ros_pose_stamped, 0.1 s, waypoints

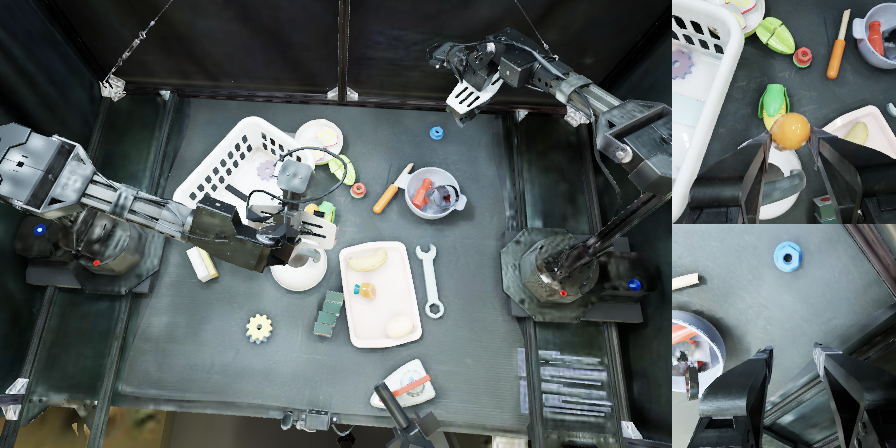R 316 -278 130, 1 0 -100, 73 -68 1, 31. L 41 40 189, 60 -23 -76, -23 -97 11, 26. Camera -249 -24 942, 34 2 -94, 6 -100 0
right_pose: {position: {x: 0.3157, y: -0.2779, z: 0.1301}, orientation: {x: 0.918, y: 0.398, z: 0.003, w: 0.003}}
right_gripper: {position: 0.0309}
left_pose: {position: {x: 0.0413, y: 0.0402, z: 0.1892}, orientation: {x: 0.935, y: -0.090, z: 0.331, w: 0.093}}
left_gripper: {position: 0.0257}

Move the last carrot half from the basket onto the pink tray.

right_pose: {position: {x: 0.3154, y: -0.2781, z: 0.1297}, orientation: {x: 0.918, y: 0.397, z: 0.001, w: 0.003}}
right_gripper: {position: 0.0323}
left_pose: {position: {x: -0.0023, y: 0.0112, z: 0.1894}, orientation: {x: 0.926, y: -0.145, z: 0.326, w: 0.119}}
left_gripper: {position: 0.0000}
